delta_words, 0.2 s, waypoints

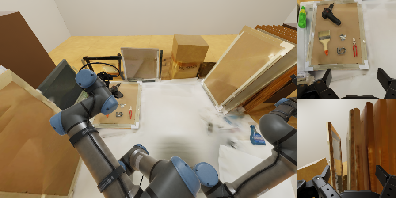R 966 458 614, 2 -16 99, 93 36 4, 87. L -246 531 511, 0 87 49, 100 2 -4, 87. Camera 972, -1 73 68, 100 1 0

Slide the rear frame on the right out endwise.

R left 7 down 17 away 18 tipaway 0 close 13
